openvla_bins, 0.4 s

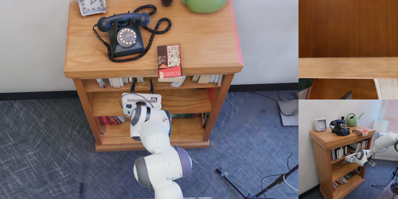R -32 -92 1958, 5 -83 56, -100 -5 3, 71. Camera 2061, 0 -45 -89

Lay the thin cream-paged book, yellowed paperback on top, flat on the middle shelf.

128 100 121 136 128 128 210
